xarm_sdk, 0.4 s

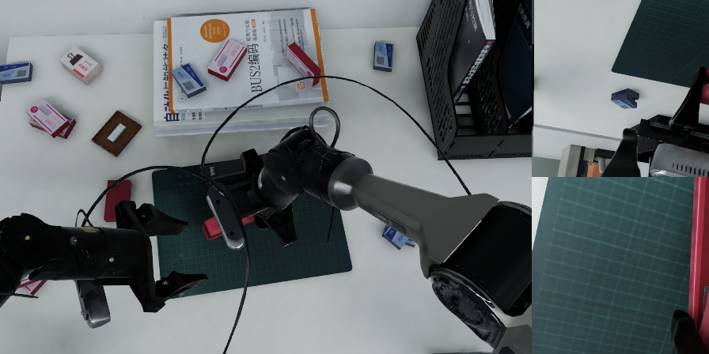R 269 -9 60, 7 22 -97, 91 38 15, 25. L 177 84 162, 14 -69 -71, 94 32 -13, 69. Camera -3 -10 854, 38 -2 -93, -3 -100 0
right.set_servo_cartesian([268.6, -9.0, 60.3, 171.4, -10.0, 114.3])
right.set_gripper_position(215)
left.set_servo_cartesian([176.5, 83.7, 161.6, -169.9, 43.5, 115.8])
left.set_gripper_position(581)

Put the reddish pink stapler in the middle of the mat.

right.set_servo_cartesian([275.3, -13.8, 38.5, 179.6, -9.6, 105.7])
right.set_gripper_position(121)
left.set_servo_cartesian([179.6, 90.0, 161.5, -194.2, 38.3, 89.3])
left.set_gripper_position(547)
